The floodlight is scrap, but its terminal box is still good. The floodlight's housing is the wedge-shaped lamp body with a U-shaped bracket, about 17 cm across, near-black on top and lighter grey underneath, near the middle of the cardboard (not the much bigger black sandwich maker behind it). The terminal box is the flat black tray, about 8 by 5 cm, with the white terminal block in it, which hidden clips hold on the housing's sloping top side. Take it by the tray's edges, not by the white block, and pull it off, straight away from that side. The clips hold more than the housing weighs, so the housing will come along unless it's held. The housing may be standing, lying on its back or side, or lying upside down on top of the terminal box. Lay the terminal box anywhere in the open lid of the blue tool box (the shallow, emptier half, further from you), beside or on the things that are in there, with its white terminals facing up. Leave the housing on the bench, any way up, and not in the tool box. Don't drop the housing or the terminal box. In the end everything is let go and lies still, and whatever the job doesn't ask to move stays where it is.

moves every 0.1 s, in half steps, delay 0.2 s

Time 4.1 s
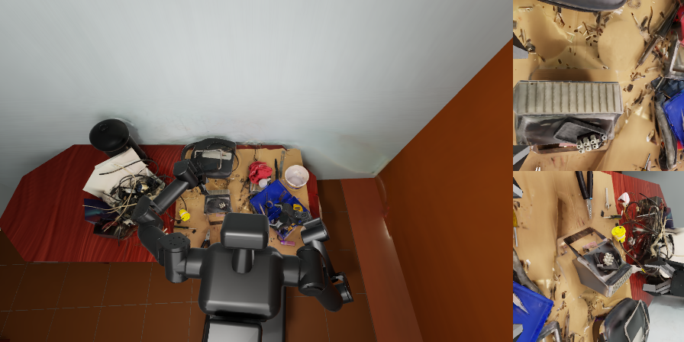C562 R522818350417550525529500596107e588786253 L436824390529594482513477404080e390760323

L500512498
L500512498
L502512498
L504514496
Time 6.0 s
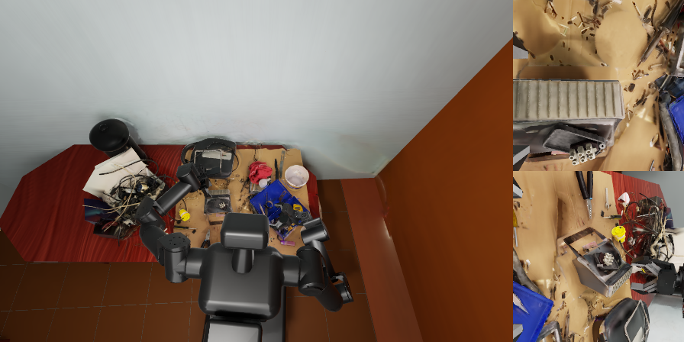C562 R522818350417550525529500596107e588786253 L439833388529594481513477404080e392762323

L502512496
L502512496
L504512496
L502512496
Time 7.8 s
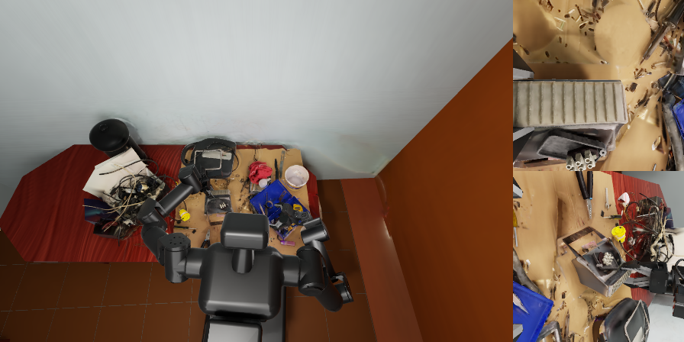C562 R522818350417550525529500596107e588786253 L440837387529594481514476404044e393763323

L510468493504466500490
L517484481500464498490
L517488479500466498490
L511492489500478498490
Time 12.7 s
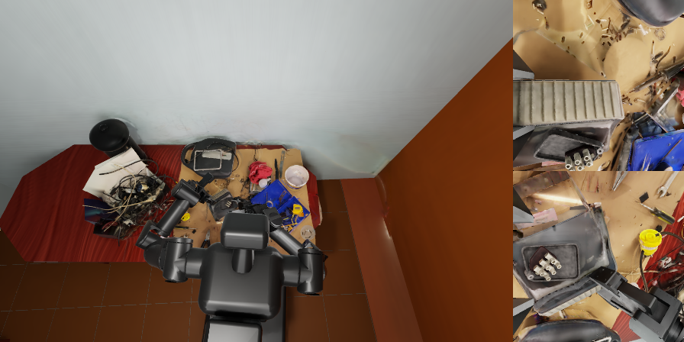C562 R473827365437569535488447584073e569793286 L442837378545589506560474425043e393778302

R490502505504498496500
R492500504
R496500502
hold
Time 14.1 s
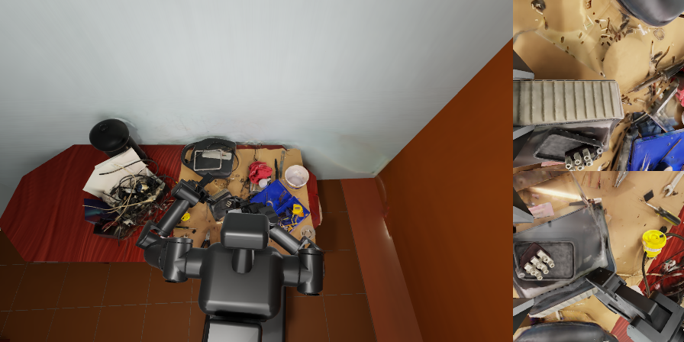C562 R469830368439571534485447583073e566793291 L443837378545589506560474424042e393778302

R475526513e484492529 L498506498
R475526511e488490533 L498506498
R483520511 L498506496
R486516507 L498506496
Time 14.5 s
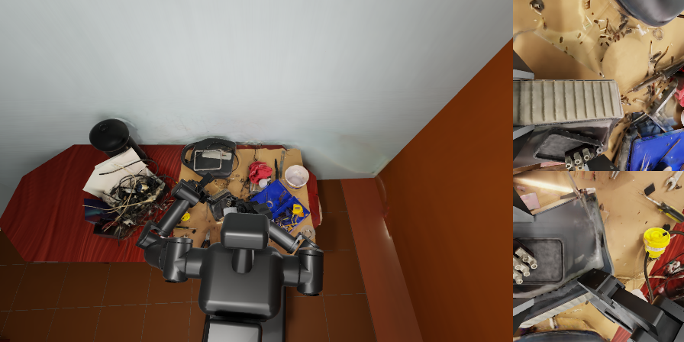C562 R464835370439572533485449585073e561792295 L443837378546589506560474424042e393778302

R486514505 L498506496
R488512503 L498506496
R492510504e503492520 L498508496
R494506502e507490522 L498508496
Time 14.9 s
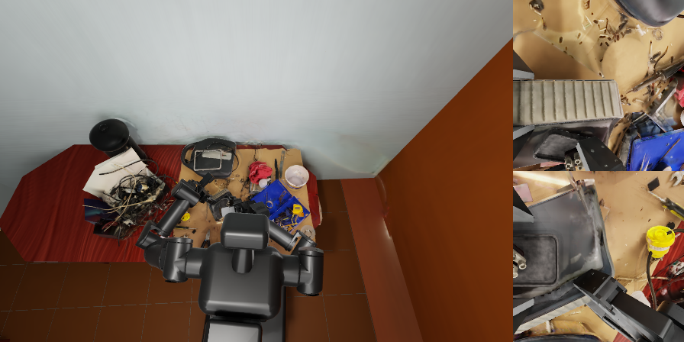C562 R461839372440573533485449584073e559791298 L443837378546589506560474424042e393778302

R500506504 L498506496
R496510502 L498506496
R494512502 L498506496
R494506500 L498506496
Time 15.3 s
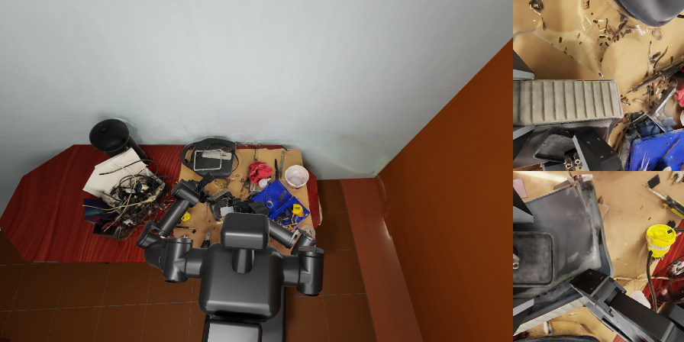C562 R460840373440573533485449584073e559790301 L443837378546589506560474424042e393779302

R498502500498498500460e505492514 L498506496
R498500500498498500460e507494512 L498508496
R504502502500500498460 L498506494
R506504498500500498460 L498506494
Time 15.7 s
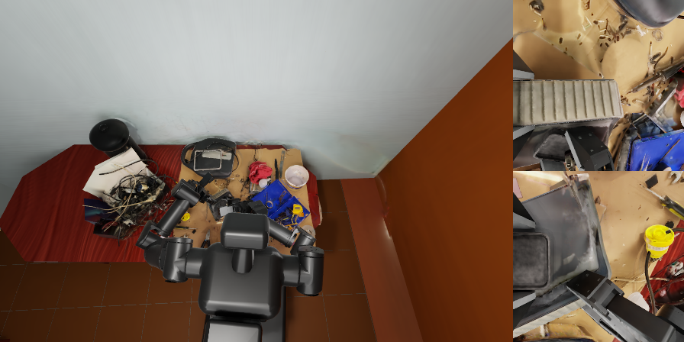C562 R458840373439572532484449585059e558790302 L443837378546589506560475424042e393779302

R506504498500500498460 L498506494
R506504498500500498460 L498506494
R506504498 L498506494
R506504498 L498506494
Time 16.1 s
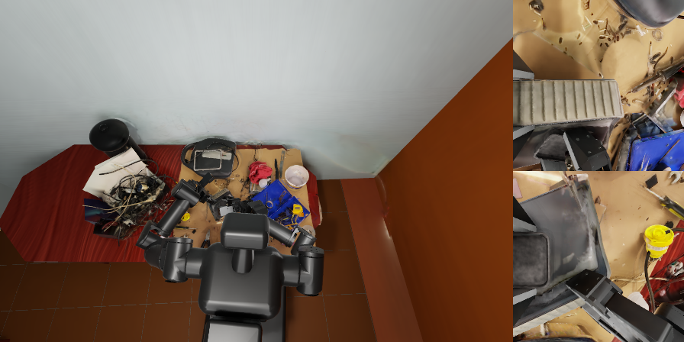C562 R459840373439572532484449585055e559789303 L443837378546589506560474424042e394779302

R506504498 L498506494
R504504498 L498506494
R504504498 L498506494
R504504498 L498506494
R504504498 L498506494
R504504498 L498506494
R504502498 L498508496
R506502498 L498510496
R506494494 L496510494
R509488490 L496508494
R507480486 L494508496
R505476484e522494507 L490508497
R503480486e520492509 L490508497
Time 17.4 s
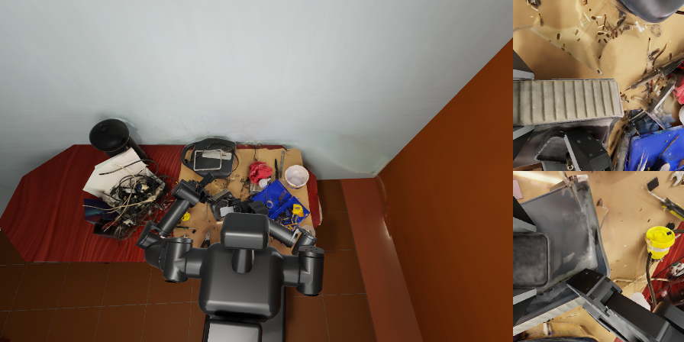C562 R460838372440573532484449585055e560789302 L444837378547588506559473424042e394779302

R504482492 L490508497
R502484494 L490508497
R502488492 L490508497
R502490494 L490508497
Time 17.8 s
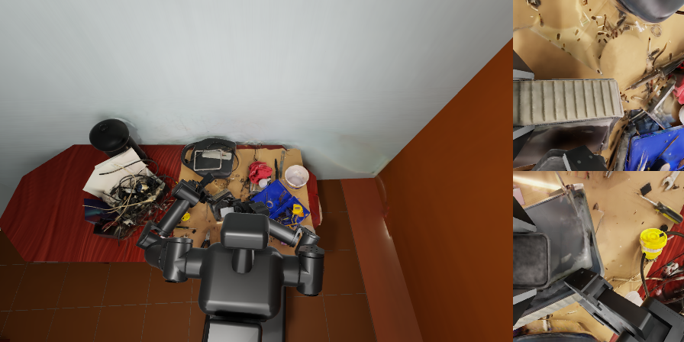C562 R461835369440573532484449585055e563789303 L444837378547588506559473424042e394779302

R502492492 L490508497
R502492492 L490508497
R500494492e512494509 L490508497
R500498494e509494511 L490508497
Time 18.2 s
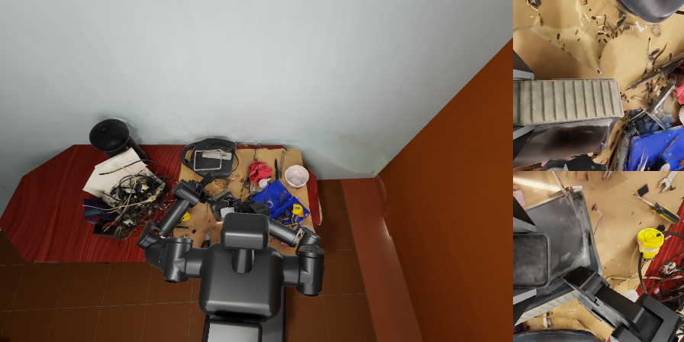C562 R462832369440573532484449584055e564788303 L444837378547588506559473424042e394779302

L490508497
L490508497
L490508497
L490508497
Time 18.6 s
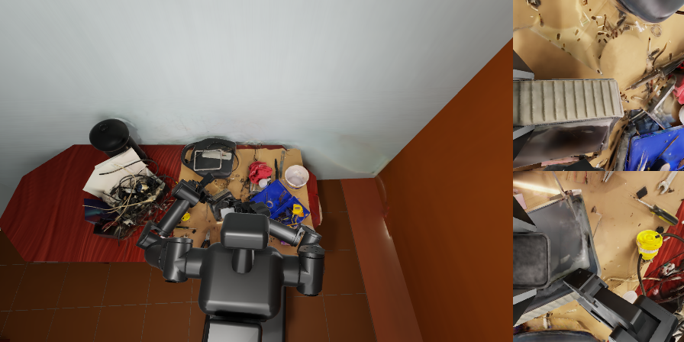C562 R462832368440573532484449585055e566788304 L444837378547588506559473424042e394779302

L490508497
L490508497
L490508497
R520480495498502500490 L490508497500498502535
R543460488498506500490 L490508497500498502535
R534466492 L492508498500498504530
R540486506492510502490 L496498506502498502512
R557496521486520501490 L500496504
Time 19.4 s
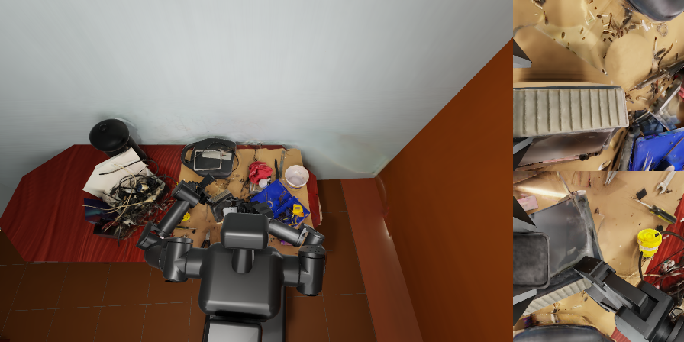C562 R466827367441573533486450585055e570787303 L443839377546589505560473425069e394779301

R555496525488520499490
R551498519486518499490
R559496523484522501490
R555496525488520499490
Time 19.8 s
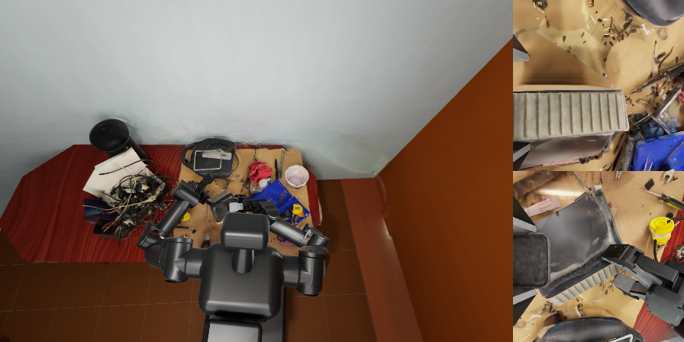C562 R476826370444576534496457590055e573787302 L442839377545589506561474425076e394779301

R553498523488518499490 L490478499
R559498523486522501490 L480458497
R555498525488520499490 L474460499
R553504521486520499490 L472458499
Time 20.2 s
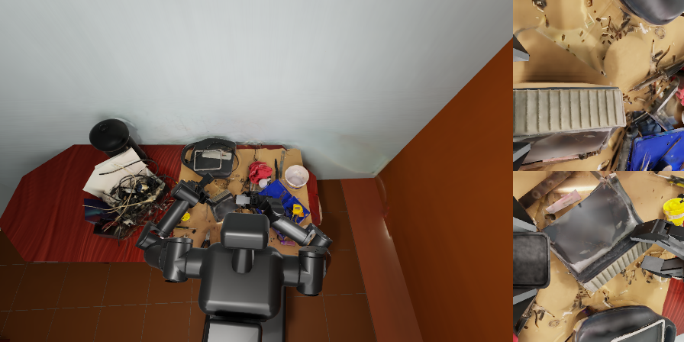C562 R488825375450579534509466594055e575786301 L442836377546589506560473425076e393778301

R561508525484524501490 L468452496
R549506525490518501490 L472462501
R547516520488518499490 L468464496
R555526521482524499490 L461458488
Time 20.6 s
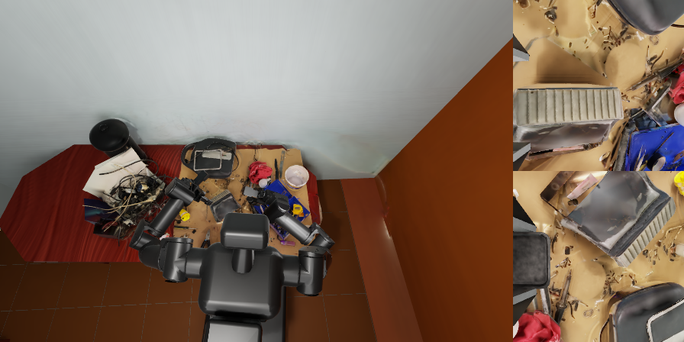C562 R499825380455582534524475594055e577786301 L437827376546589506560474425076e388774301

R541518518488518499490 L464470492
R539518518488518501490 L464472490
R549528521484524501490 L457464484
R539522518488520499490 L460472490
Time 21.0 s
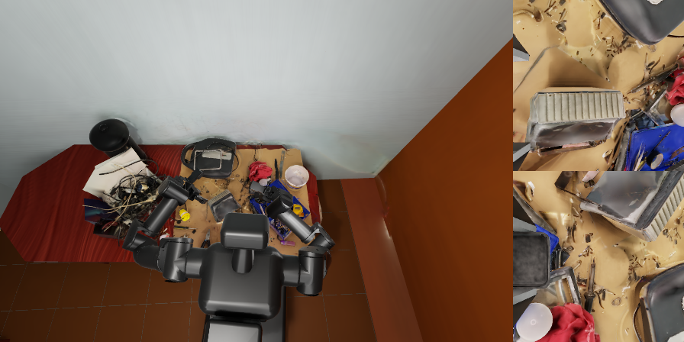C562 R509829384459586531536484592055e576785302 L431820375546588506560474425076e383770299

R535522518488518499490 L463474488
R547528522484524501490 L459466482
R539522518488518501490 L462472490
R533526518490516501490 L482492495
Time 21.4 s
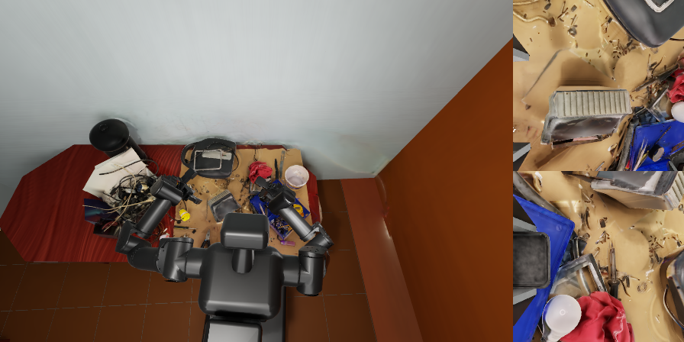C562 R518835387464589528550492586055e575785303 L424813372546588506560474425076e379766296

R541538520488520501490 L496502496
R531528516492514500490 L498500498
R523528511
R521534511
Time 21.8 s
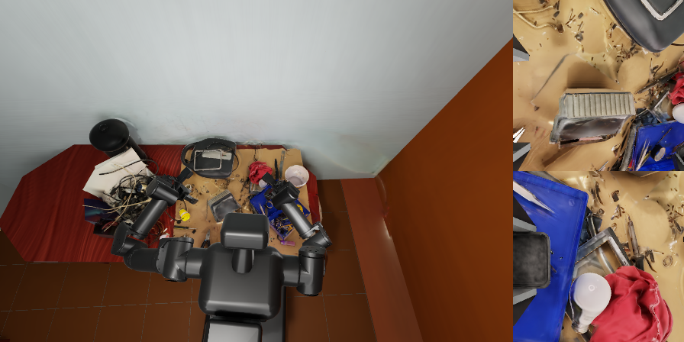C562 R526841391468591526561499579055e573785305 L421811372546589506561474425076e376763295

R528540507
R516526501
R512522501
R512522503
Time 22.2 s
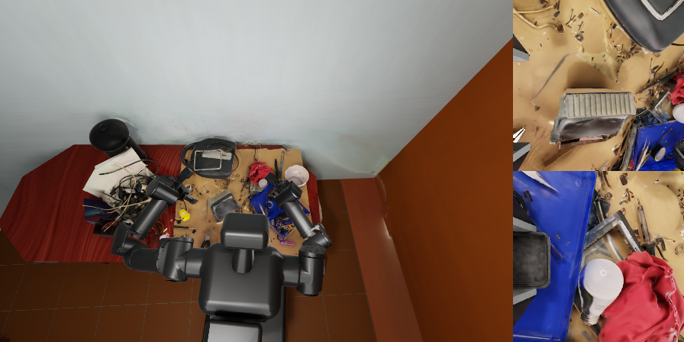C562 R530847394468591526561499579055e573785305 L421811371546589506561474425076e376763295

R512524501
R508520500
R506516500
R504514500
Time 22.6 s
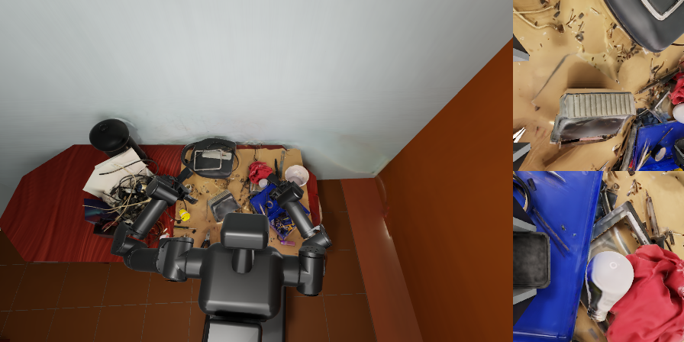C562 R533850395468591526561499579055e573785305 L421811371546589506561474425076e376763295

R504512500
R504512500
R504512500e508494504 Le494490502
R502510500e508494504 Le494490502
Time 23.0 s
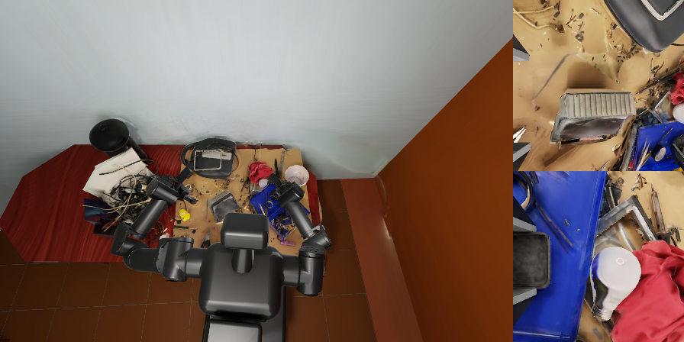C562 R534853395468591526561499579055e573785305 L421811371546589506561474425076e376763295

R506504502 L496500502
hold
hold
hold
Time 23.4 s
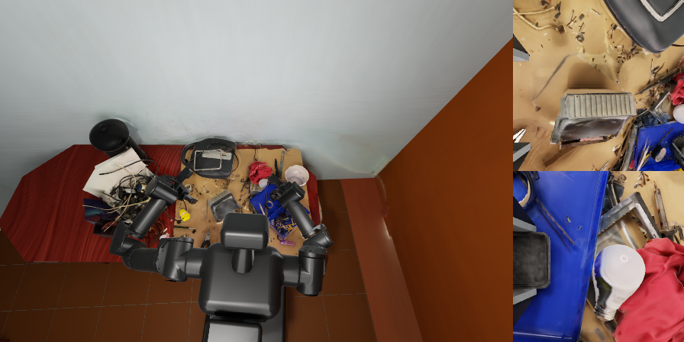C562 R534854395468591526562500579055e574785306 L420811372545589506561474425076e376762295

hold
hold
hold
R500504500
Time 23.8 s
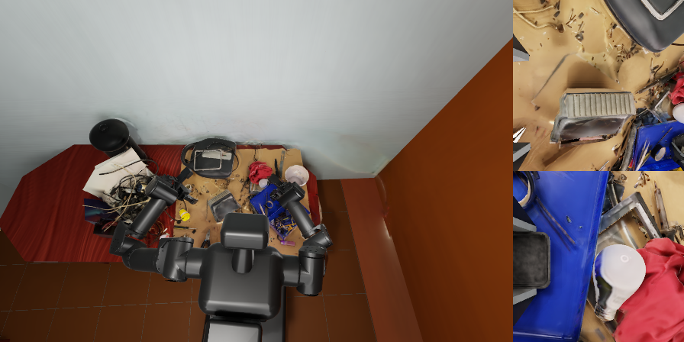C562 R534854395468591525562500579055e574785306 L421811371546589506561474425076e376762295

R500510500
R498508498
R496508498
R496510498
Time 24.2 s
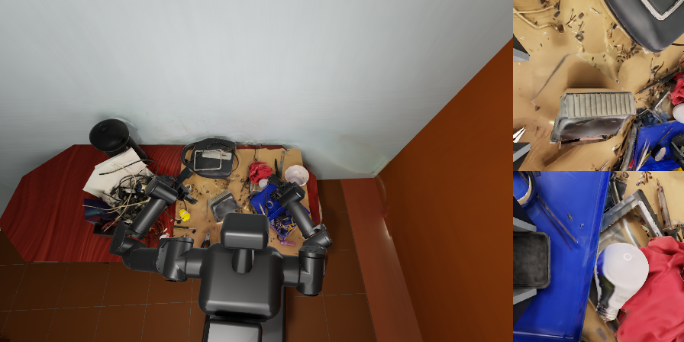C562 R535855395468591526562499579055e574785306 L421811371546589506561474425076e376762295

R498512498
R496512496
R496512496
R496510496
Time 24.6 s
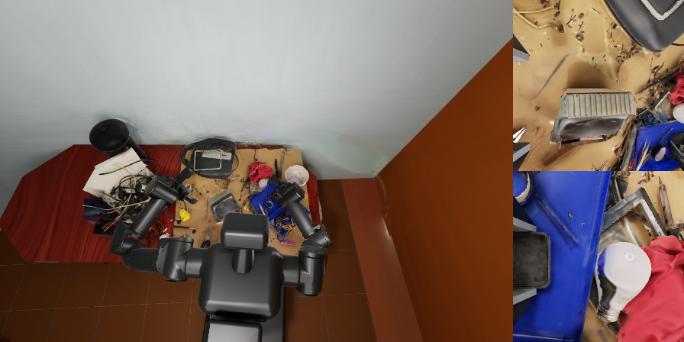C562 R535857395468591526561499579055e573785306 L421811371546589506561474425076e376762295

R498512496
R500500500
R500500500
hold
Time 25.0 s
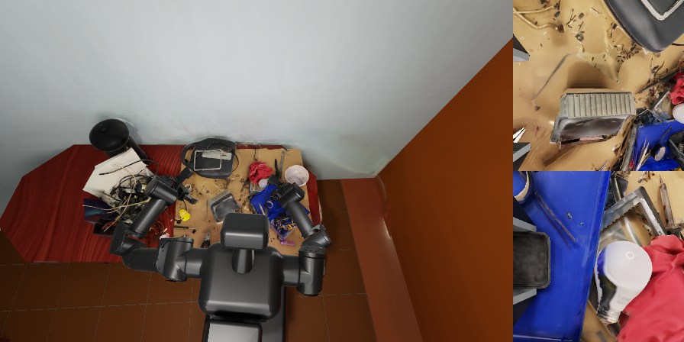C562 R534857396468591526561499579055e573785306 L421811371546589506561474425076e376762295

R500504498
R498504498500500500518
R498504498500500500518
R498502496500500500515
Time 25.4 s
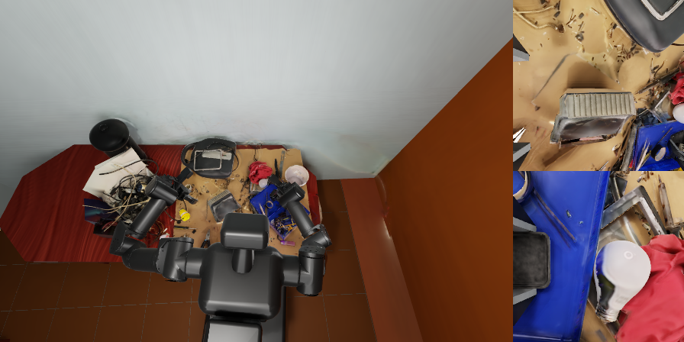C562 R535857396468591526562499579056e573785306 L421811371546589506561474425076e376762295

R498502498500500500505
hold
hold
hold
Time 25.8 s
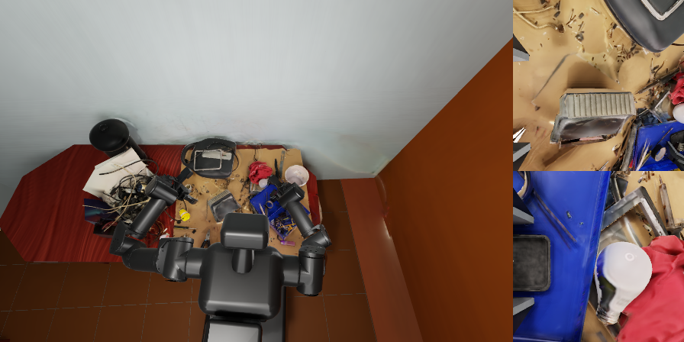C562 R534858396468591526562500579072e573785306 L421811371546589506561474425076e376762295

R508478494
R515458489
R521438487
R521426485
R521416487
R523414487
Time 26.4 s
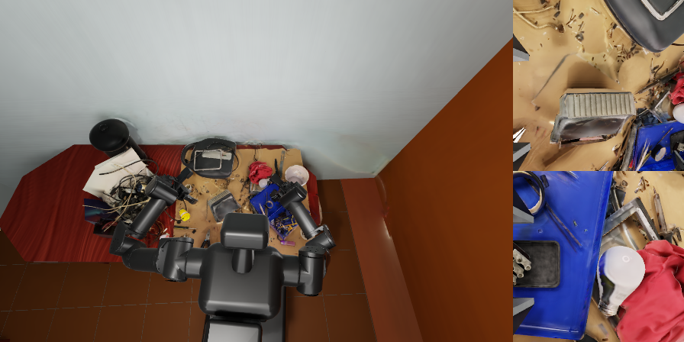C562 R537848393468591525562500579072e577784304 L421811371546589506561474425076e376762295

R514446497
R506480504
hold
hold
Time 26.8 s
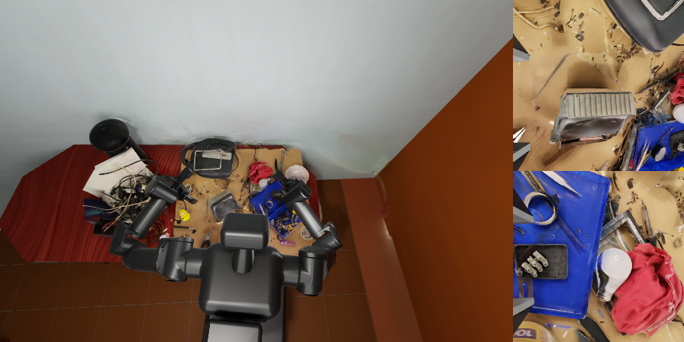C562 R540836391468591526562499579072e584781304 L421811371546589506561474425076e376762295

hold
hold
hold
hold
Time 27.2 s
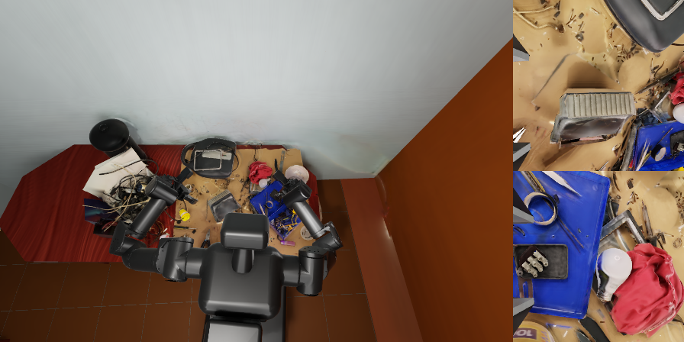C562 R540835391468591526562499579072e584781304 L421811371546589506561474425076e376762295

hold
hold
hold
hold
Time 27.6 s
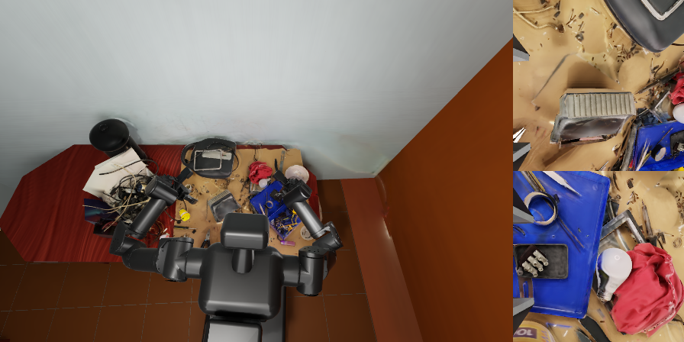C562 R540835391468591526562499579072e584781304 L421811371546589506561474425076e376762295

hold
hold
hold
hold
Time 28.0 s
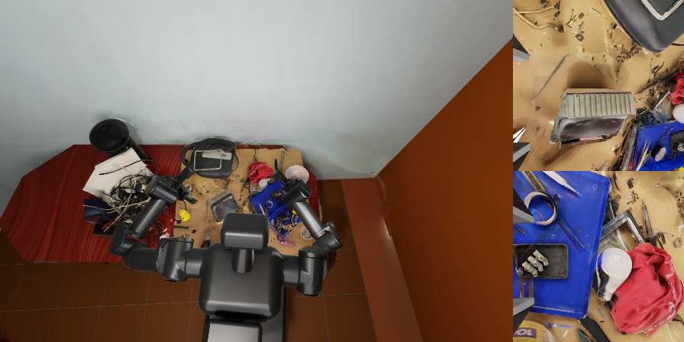C562 R540835391468591526562499579072e584781304 L421811371546589506561474425076e376762295

done
